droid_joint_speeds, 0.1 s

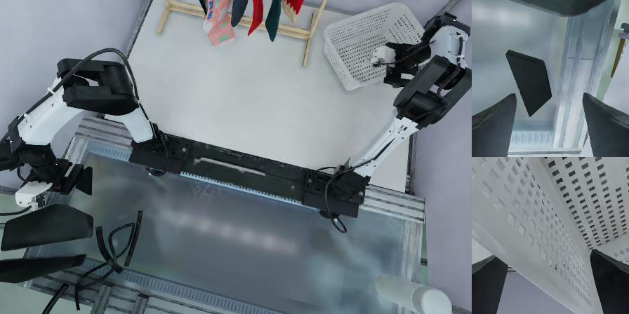R joints -17 125 106 -66 -11 -116, 447 -436 80, 15 16 -97, 97 16 18, 88. L joints 125 83 53 -41 -21 -60, -196 529 81, -45 3 -89, -14 99 11, 70. Camera -206 -3 874, 26 5 -96, 25 -97 1

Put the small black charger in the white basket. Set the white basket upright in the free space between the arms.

[0.01, 0.00, -0.03, 0.01, 0.00, 0.01, 0.00, 0.02, 0.26, 0.11, -0.16, 0.00, -0.30, 0.21]
